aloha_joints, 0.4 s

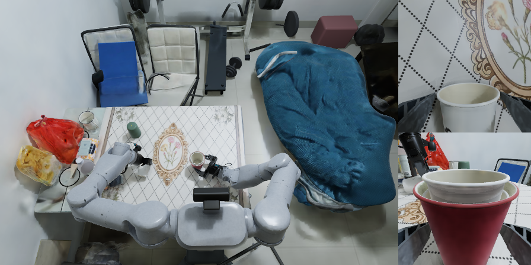R joints -24 -61 -47 -84 67 -44 -16, 387 47 54, 49 84 -22, 86 -51 0, 76. L joints 32 -17 -2 -84 -85 48 -11, 388 354 41, 17 -25 -95, -24 -95 21, 82. Camera -103 35 1315, 48 0 -88, -1 -100 -1
[0.566, -0.301, -0.035, -1.470, -1.486, 0.831, -0.184, 0.99, -0.420, -1.066, -0.821, -1.469, 1.175, -0.775, -0.280, 0.92]

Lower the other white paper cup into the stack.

[0.572, -0.307, -0.034, -1.466, -1.487, 0.824, -0.181, 0.78, -0.420, -1.066, -0.821, -1.469, 1.175, -0.775, -0.280, 0.84]
